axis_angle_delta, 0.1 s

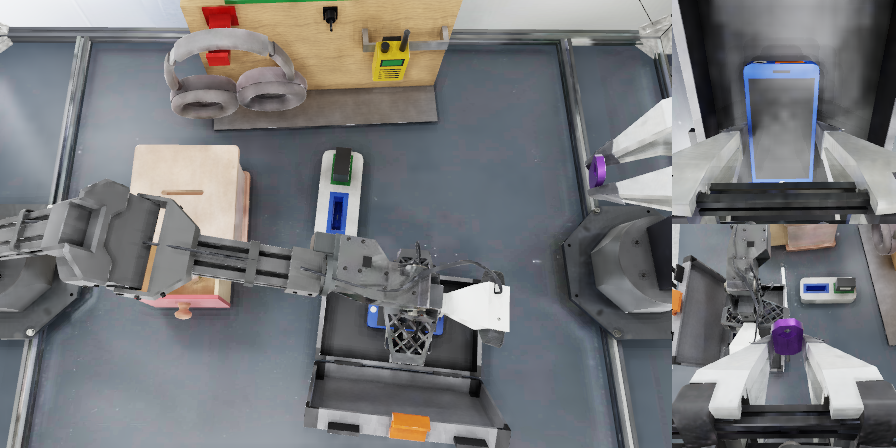R 8 -241 381, 3 73 -68, 100 -7 -2, 22. L -63 -118 26, -1 -11 -99, -99 12 0, 52. Camera -163 -9 792, 30 -1 -96, 0 -100 1

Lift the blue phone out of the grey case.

right position: 0.7 1.4 -0.6; rotation: 0.41 0.18 -0.90 6.2; gripper: 0.6
left position: 0.4 0.6 5.3; rotation: -0.98 -0.02 0.20 2.4; gripper: 3.6
